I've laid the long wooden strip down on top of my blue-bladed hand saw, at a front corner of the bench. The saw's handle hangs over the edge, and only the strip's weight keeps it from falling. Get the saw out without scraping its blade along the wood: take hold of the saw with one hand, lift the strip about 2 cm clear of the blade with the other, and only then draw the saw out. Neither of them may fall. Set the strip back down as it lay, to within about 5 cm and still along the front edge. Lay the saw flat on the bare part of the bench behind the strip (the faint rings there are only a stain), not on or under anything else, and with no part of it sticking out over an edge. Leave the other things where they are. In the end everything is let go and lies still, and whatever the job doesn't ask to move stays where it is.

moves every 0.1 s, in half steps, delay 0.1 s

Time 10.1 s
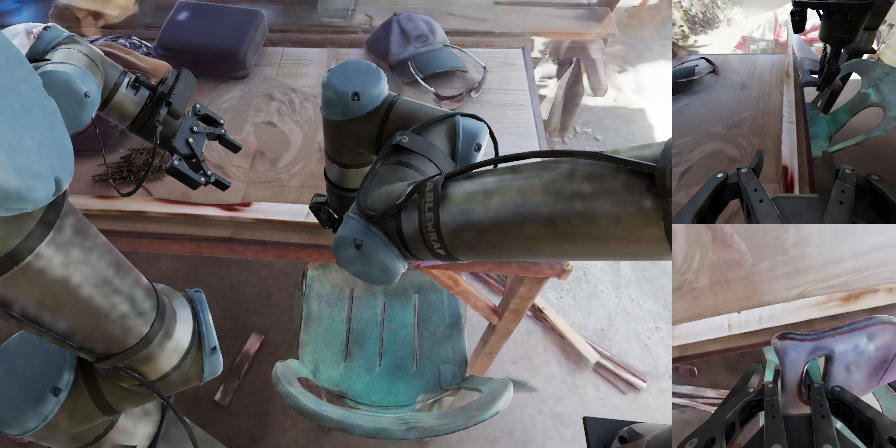C555 R497665359500600500596500472035 L447650385566574494490500400081

R408504618500502500490 L361458501499484504505
R408504618 L361458501499484504500
R410502615 L360460499499482504500
R410502615 L360462497499480504500
R410502615500502498490 L359462495499478504500
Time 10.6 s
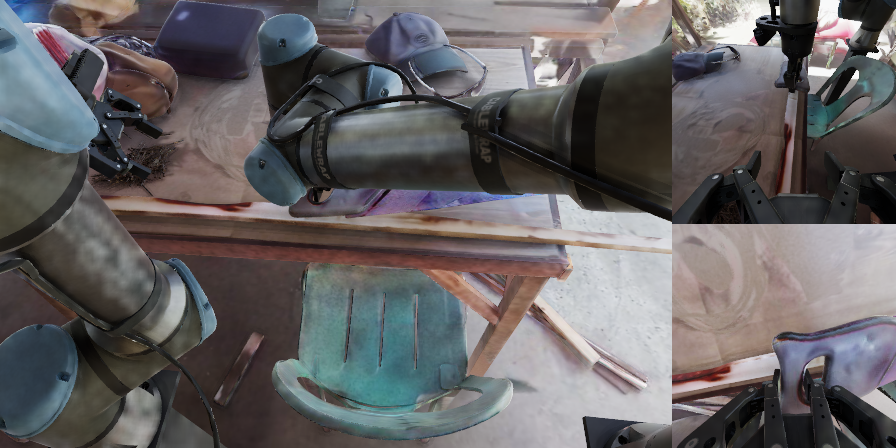C555 R476666385500600500596500471035 L416641385565576502503500400086

R410504617 L361462493499478506500
R410504615 L372464495499480504500
R410504615 L382470494499480504500
R416512608500502500490 L413478495498484502500
R422522600 L437484494498490502500
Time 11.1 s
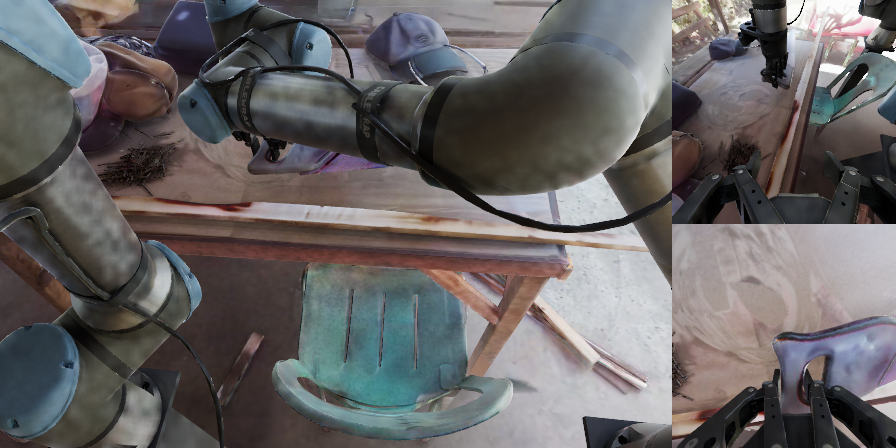C555 R455666411500600500595500470035 L387632384561578512519500402086

R448544569 L470494497
R467556545 L485498497
R491564514
R494558508
R500548500
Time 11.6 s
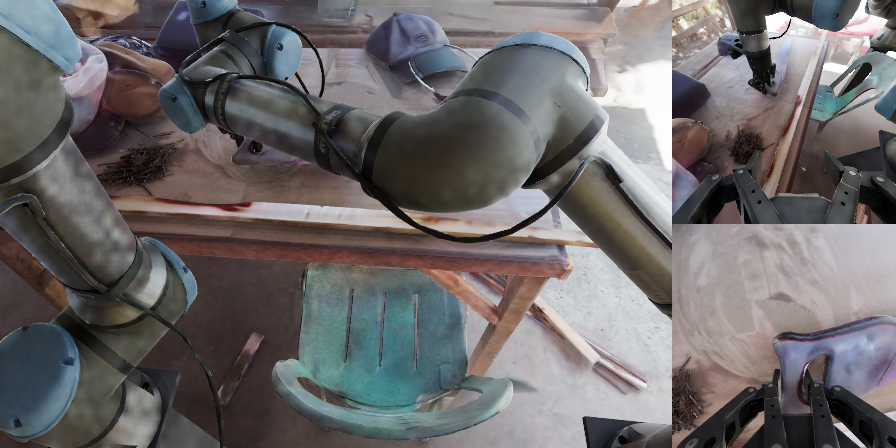C555 R446677423500600500595500469035 L382631384560579514522500402086

R502542500
R500528500
R500524500
R500512500
R500506500
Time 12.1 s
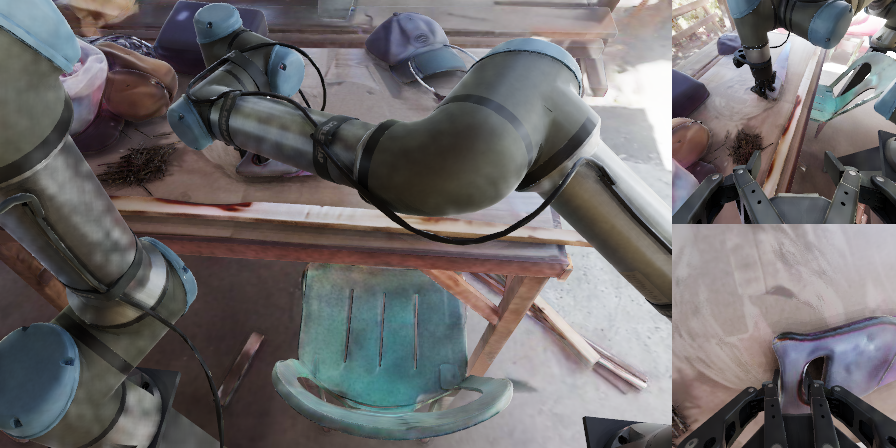C555 R446684423500600500595500469035 L382631384560579513522500402086

hold
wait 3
R500502500
R500502500500500500514
R500502500500500500513
R500500500500500500513
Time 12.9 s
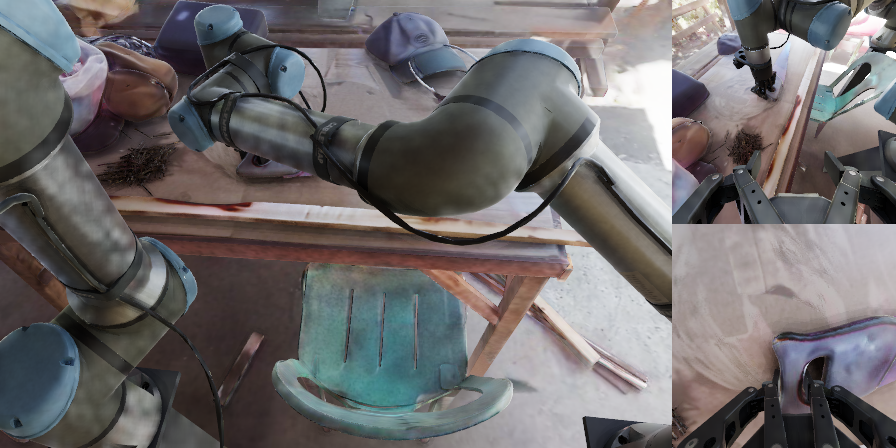C555 R446685423500600500595500469037 L381631384560579513522500402086

R502500500500500500508
R502484500
R500468500
R500446502
R498436502
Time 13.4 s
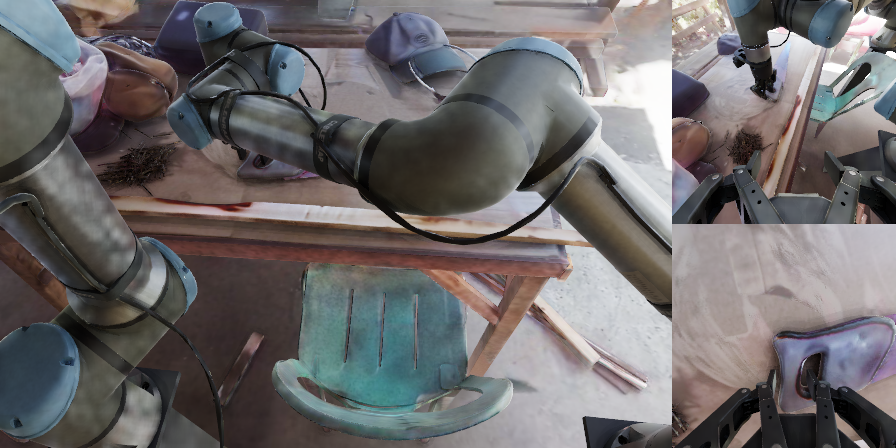C555 R446682423501600500595499469047 L381631384560579513522500402086

R498416502500500502533
R498400502500500502533
R498394500500500502540
R500400500500500500528
R500424500500500500516
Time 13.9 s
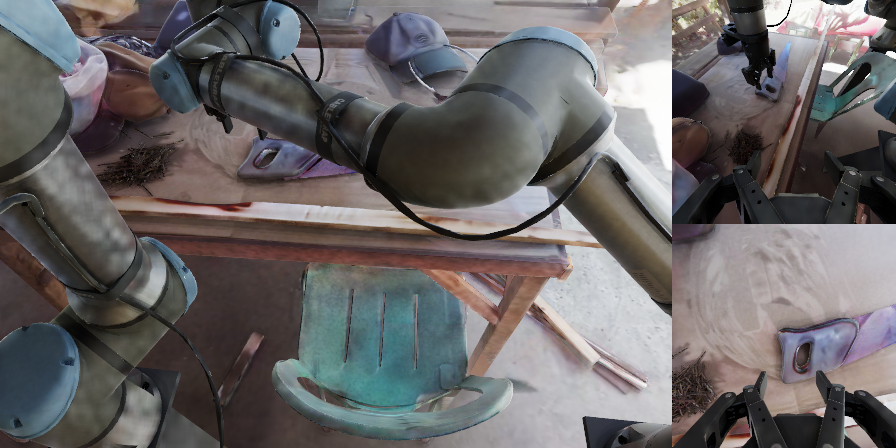C555 R446664423500600500595500469077 L381631384560579513522500402086

R498442502
R500472500
R498482502
hold
R500494500
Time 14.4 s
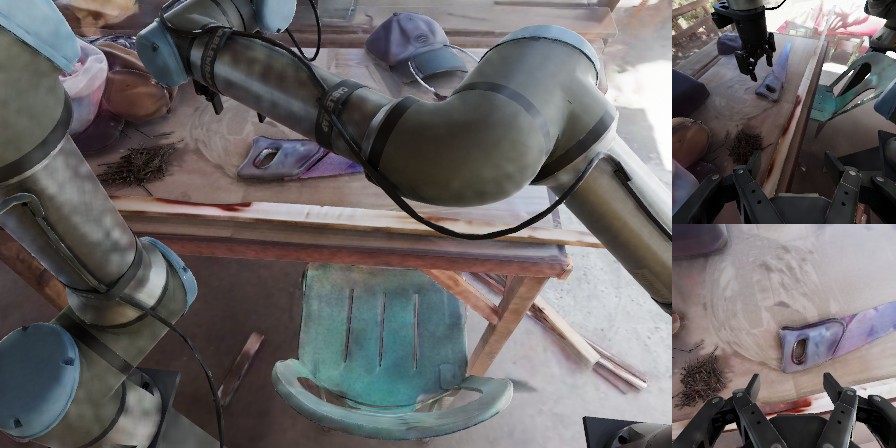C555 R446655423500600500595499469088 L381631384560579513522500402086

hold
hold
R498496500
R498496500
R500496502
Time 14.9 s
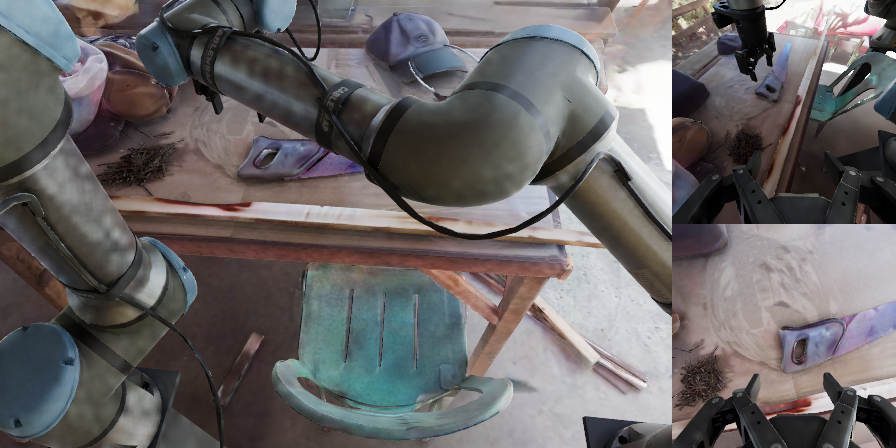C555 R446656423500600499595499469088 L381631384560579513522500402086

hold
hold
hold
hold
hold
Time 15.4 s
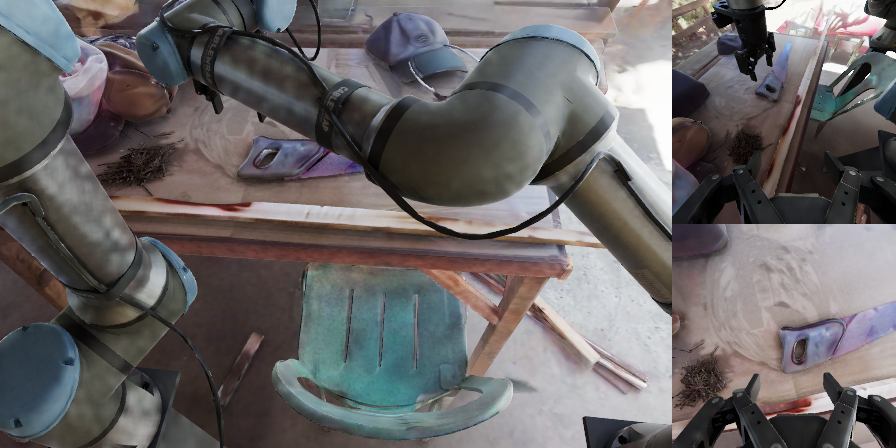C555 R446655423500600499595499469088 L381631384560579513522500402086

hold
hold
hold
hold
hold
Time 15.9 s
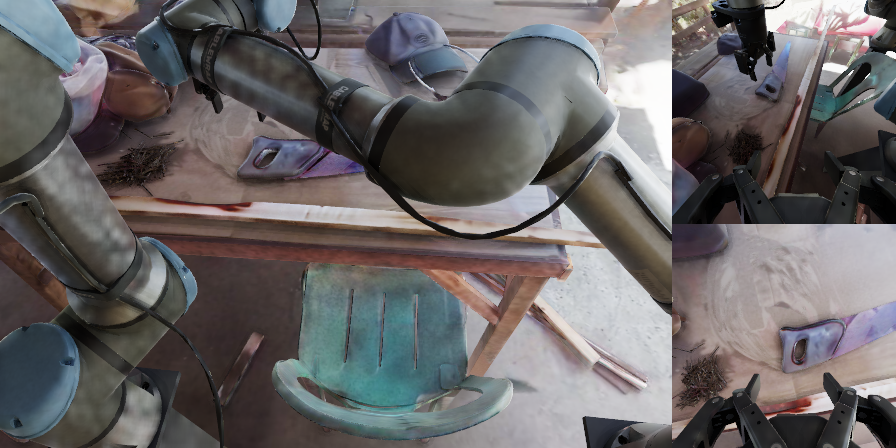C555 R446655423500600500595500469088 L381631384560579513522500402086

done
